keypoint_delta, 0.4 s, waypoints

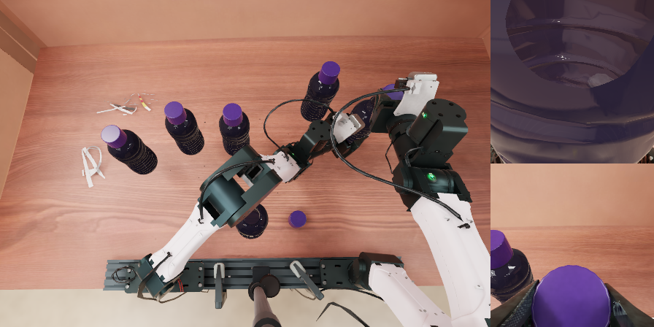R 310 528 329, 7 36 93, 100 -2 -7, 46. L 302 709 337, 88 17 45, 45 -1 -89, 75. Camera 787, -2 95 31, 100 2 0

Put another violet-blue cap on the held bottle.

R497514500506510497494512497 L500499500497502505503502495
